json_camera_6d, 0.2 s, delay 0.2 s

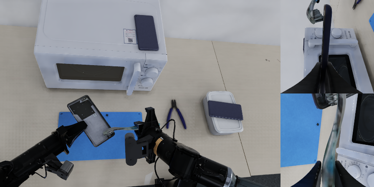R -6 105 686, -47 -21 86, -2 -97 -25, 16. L -170 97 652, 69 -48 54, -31 48 82, 6. Camera 867, 21 -42 -88
{"right": {"position": [-0.006, 0.105, 0.686], "rotation": [-0.884, 0.134, -0.449, -0.021, -0.968, -0.248], "gripper": 0.016}, "left": {"position": [-0.170, 0.097, 0.652], "rotation": [0.651, 0.738, -0.181, -0.313, 0.478, 0.821], "gripper": 0.006}}

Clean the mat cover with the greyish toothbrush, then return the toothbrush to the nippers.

{"right": {"position": [0.009, 0.098, 0.672], "rotation": [-0.896, 0.114, -0.428, -0.017, -0.975, -0.223], "gripper": 0.000}, "left": {"position": [-0.170, 0.097, 0.653], "rotation": [0.651, 0.737, -0.181, -0.313, 0.478, 0.821], "gripper": 0.000}}
